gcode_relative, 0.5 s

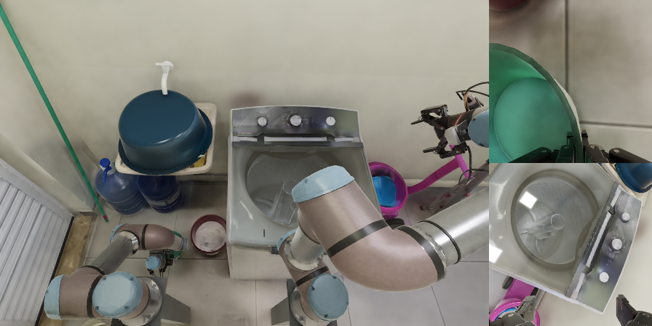R 428 -591 1309, 43 25 -87, 75 43 50, 88. L 316 441 67, 25 0 -97, -97 0 -25, 9. Camera -92 -37 1941, 54 -2 -84, 1 -100 3

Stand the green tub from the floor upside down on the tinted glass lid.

T2 G91 G1 X-17.1 Y1.2 Z66.7 A-0.1 B-0.1 C-0.1 S0.4
